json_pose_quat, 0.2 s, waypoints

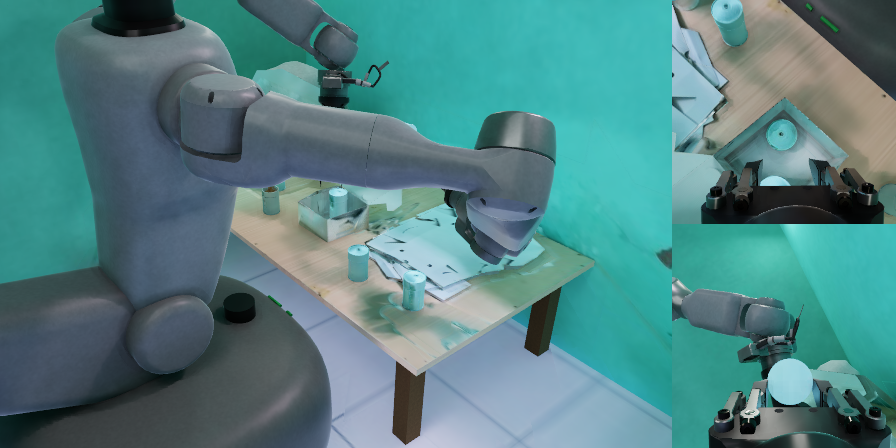R 476 -25 272, 10 97 23, 91 0 -42, 40. L 429 162 110, -21 -23 -95, -75 66 1, 45. Camera -324 -901 755, 51 70 -50, 81 -59 -1
{"right": {"position": [0.476, -0.025, 0.272], "rotation": [0.641, -0.541, -0.303, -0.453], "gripper": 0.040}, "left": {"position": [0.429, 0.162, 0.110], "rotation": [0.145, 0.409, -0.899, 0.061], "gripper": 0.045}}

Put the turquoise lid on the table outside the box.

{"right": {"position": [0.477, -0.025, 0.272], "rotation": [0.635, -0.545, -0.306, -0.455], "gripper": 0.000}, "left": {"position": [0.426, 0.156, 0.100], "rotation": [0.178, 0.409, -0.891, 0.081], "gripper": 0.044}}
